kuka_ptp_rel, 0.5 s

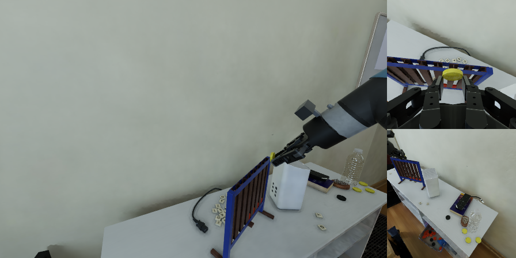R joints -193 -100 154 -178 -68 -38, 408 139 292, 58 25 -77, 49 -87 9, 29. Camera 111 525 503, 90 -34 -28, -36 -93 0

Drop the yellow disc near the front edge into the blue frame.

PTP_REL {A1 4.31, A2 6.93, A3 -0.52, A4 -8.92, A5 -2.19, A6 6.09}
GRIP(0.0)
